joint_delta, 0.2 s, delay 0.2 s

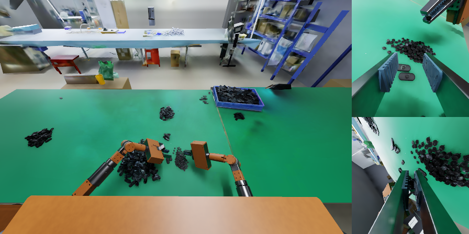R joints 101 -91 -92 -81 50 64 45, 439 -70 97, 42 71 -56, -61 -23 -76, 7. L joints -96 -87 124 -96 -42 65 33, 435 50 83, 14 -75 -65, -91 -35 21, 37. Torso joints 244. Base. Camera 60 -1 835, 69 0 -72, 0 -100 0

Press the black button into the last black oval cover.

R496475525552607480447496 L508509423524314472574487
